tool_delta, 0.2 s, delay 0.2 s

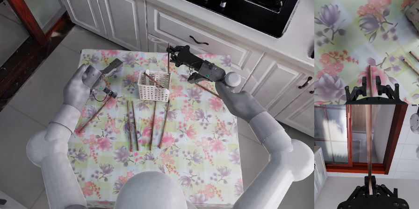R 54 844 593, -87 -11 48, -50 11 -86, 5. L -230 1184 574, 15 97 21, 80 0 -60, 19. Camera 1243, 0 92 40, 100 -1 0

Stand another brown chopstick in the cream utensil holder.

R499506503504498503495 L498499506500500499499
